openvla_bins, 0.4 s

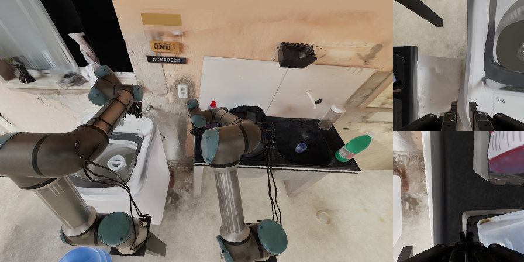R 31 52 1235, 18 72 67, 98 -9 -17, 4. L -348 -94 1021, 30 59 75, -96 17 24, 20. Camera 1078, 2 -62 -78

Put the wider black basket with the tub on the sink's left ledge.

128 127 127 127 127 129 55 128 128 128 128 128 128 58
